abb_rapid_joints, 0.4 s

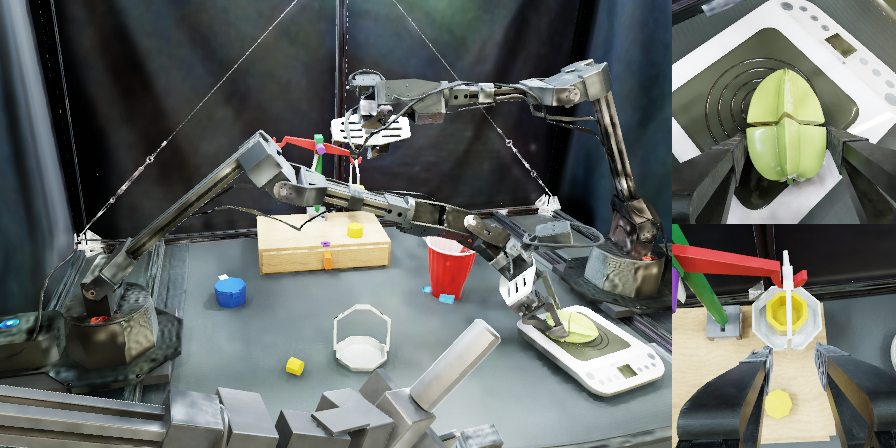R joints -14 25 -23 -49 81 86, 274 -11 235, 76 -6 -64, -7 -100 0, 24. L joints -5 51 -34 -38 30 49, -142 -228 58, -40 -67 -63, -87 50 1, 47. Camera -745 287 525, 90 -21 -39, -23 -97 1
T_ROB_R: MoveAbsJ [-14.3,25.0,-22.8,-49.1,80.8,86.1], vmax, fine, tool0;
T_ROB_R: g_MoveTo 24.2;
T_ROB_L: MoveAbsJ [-5.3,51.4,-34.3,-38.3,30.0,48.5], vmax, fine, tool0;
T_ROB_L: g_MoveTo 46.7;

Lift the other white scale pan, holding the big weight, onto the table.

T_ROB_R: MoveAbsJ [-16.6,25.8,-19.6,-50.1,76.2,87.8], vmax, fine, tool0;
T_ROB_R: g_MoveTo 23.8;
T_ROB_L: MoveAbsJ [-5.5,51.3,-34.6,-37.6,29.4,48.8], vmax, fine, tool0;
T_ROB_L: g_MoveTo 62.3;
